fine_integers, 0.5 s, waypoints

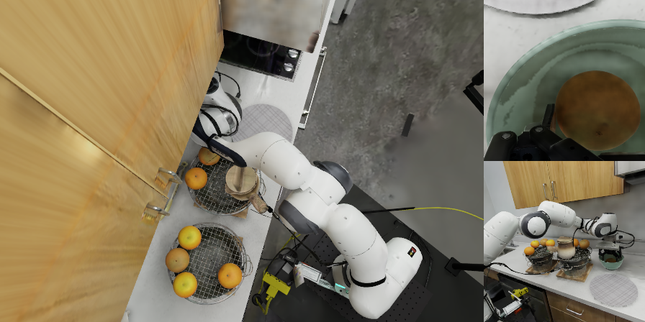R 777 -76 242, 5 4 -100, -38 93 2, 88. Camera 353 220 1510, 18 -20 -96, -76 -65 0
77680,-7600,24224,-5913,30289,533,8800

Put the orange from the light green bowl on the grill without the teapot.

78587,-7808,22480,-5815,30170,444,8800
